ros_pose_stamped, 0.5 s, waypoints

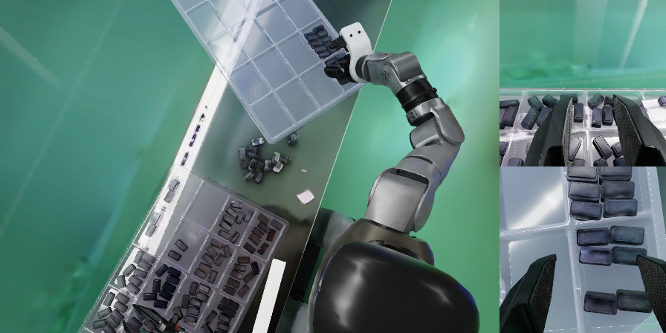R 131 -471 44, 46 -32 -83, -67 -74 -9, 60. L 331 189 120, 94 -17 -30, -16 -99 4, 29. Camera 169 2 881, 8 -20 -98, -93 -36 0
right_pose: {position: {x: 0.1310, y: -0.4706, z: 0.0442}, orientation: {x: 0.887, y: -0.356, z: 0.287, w: 0.065}}
right_gripper: {position: 0.0597}
left_pose: {position: {x: 0.3311, y: 0.1885, z: 0.1204}, orientation: {x: 0.806, y: -0.052, z: 0.587, w: 0.065}}
left_gripper: {position: 0.0291}

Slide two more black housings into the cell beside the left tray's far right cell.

right_pose: {position: {x: 0.1227, y: -0.4809, z: 0.0506}, orientation: {x: 0.882, y: -0.364, z: 0.289, w: 0.077}}
right_gripper: {position: 0.0595}
left_pose: {position: {x: 0.3314, y: 0.1885, z: 0.1204}, orientation: {x: 0.805, y: -0.052, z: 0.587, w: 0.065}}
left_gripper: {position: 0.0283}
